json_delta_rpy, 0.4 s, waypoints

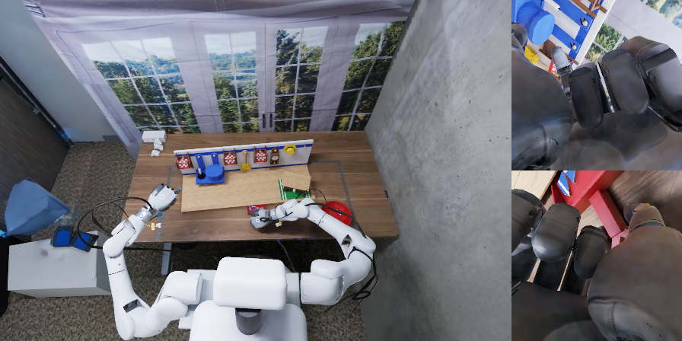R 437 -25 11, 59 6 -81, 10 -100 -1, 26, tips -55 -140 242, -52 -174 243, -21 -128 155, -1 -126 152, 16 -134 143. L 447 358 258, 63 11 -77, 74 -37 56, 30, tips -72 153 216, -71 191 216, -33 154 119, -11 157 116, 4 170 108. Camera -157 -15 1381, 55 0 -83, 1 -100 0

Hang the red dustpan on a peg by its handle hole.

{"right": {"position": {"x": -0.5, "y": 3.0, "z": -3.0}, "rotation": {"roll": 0.2, "pitch": -0.1, "yaw": 0.0}, "grip": 0.00, "thumb": {"thumb_x": 3.3, "thumb_y": -6.2, "thumb_z": -2.4}, "index": {"index_x": 2.6, "index_y": 7.1, "index_z": -2.5}, "ring": {"ring_x": 0.0, "ring_y": 0.1, "ring_z": 0.1}}, "left": {"position": {"x": 0.3, "y": 0.1, "z": -0.1}, "rotation": {"roll": 0.0, "pitch": -0.1, "yaw": 0.0}, "grip": 0.34, "thumb": {"thumb_x": 0.1, "thumb_y": 0.3, "thumb_z": -0.1}, "index": {"index_x": 0.3, "index_y": -0.7, "index_z": -0.1}, "middle": {"middle_x": 0.0, "middle_y": -0.1, "middle_z": 0.1}}}
